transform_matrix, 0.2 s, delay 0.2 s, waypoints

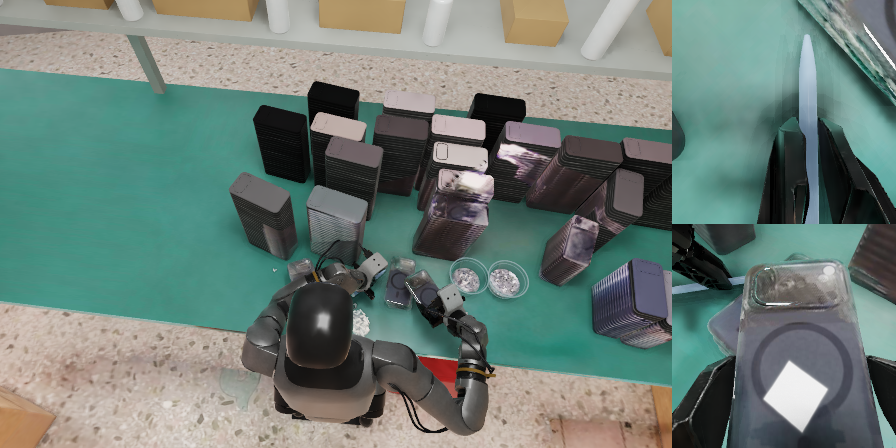R 217 -265 104, 68 44 -59, 54 -84 -1, 74. L 294 -111 20, 39 -41 -83, -73 -68 0, 10. Camera -180 -28 1171, 50 3 -87, 7 -100 1
right matrix: 0.498 0.542 0.678 0.217 0.311 -0.841 0.443 -0.265 0.810 -0.010 -0.587 0.104; gripper: 0.074
left matrix: 0.563 -0.730 0.387 0.294 -0.604 -0.683 -0.410 -0.111 0.563 -0.003 -0.826 0.020; gripper: 0.010

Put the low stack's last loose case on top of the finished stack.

right matrix: 0.497 0.549 0.672 0.216 0.316 -0.836 0.449 -0.265 0.808 -0.010 -0.589 0.104; gripper: 0.062
left matrix: 0.558 -0.739 0.378 0.289 -0.612 -0.674 -0.414 -0.112 0.560 0.000 -0.828 0.016; gripper: 0.026
